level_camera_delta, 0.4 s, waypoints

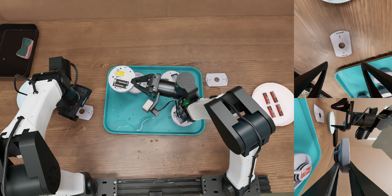R -51 663 290, -97 2 25, -5 -99 -12, 23. L -256 732 220, 2 100 2, 39 -3 92, 77. Camera 809, -1 94 33, 100 1 0

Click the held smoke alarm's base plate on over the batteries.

R500500500500500500477 L501528498497481502501
